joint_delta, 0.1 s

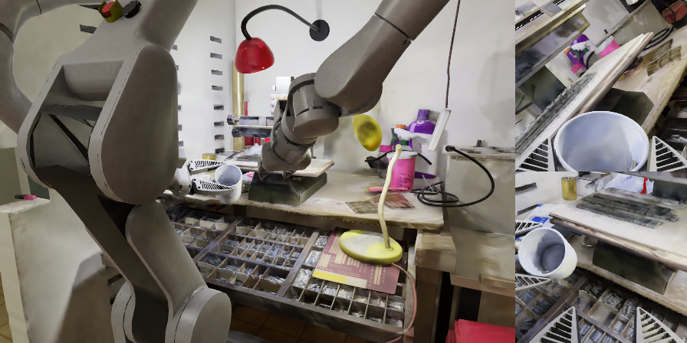R joints -148 -76 -2 -128 13 30 -34, 128 -143 140, 70 49 -52, 58 -82 0, 48. L joints 111 19 10 -98 56 -39 28, 196 41 99, 83 -53 -15, -49 -59 -64, 83. Camera -619 -460 320, 88 43 -21, 43 -90 -1

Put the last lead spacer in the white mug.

R496509503500502498504502 L545492480475405492475460
